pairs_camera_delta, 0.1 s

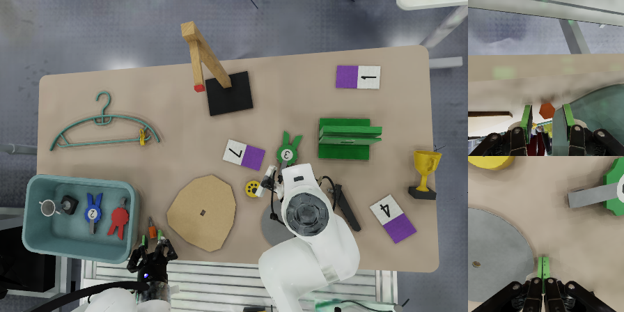R 190 117 820, 19 5 98, 50 -87 -5, 0. L -241 240 888, -20 -59 78, -95 30 -1, 41. Camera 860, -19 -6 -98

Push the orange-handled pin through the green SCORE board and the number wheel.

R: position x=+1 y=+0 z=+3 rotation rx=-0.1 ry=+0.0 rz=+0.0 | L: position x=+0 y=+0 z=+0 grip=+1
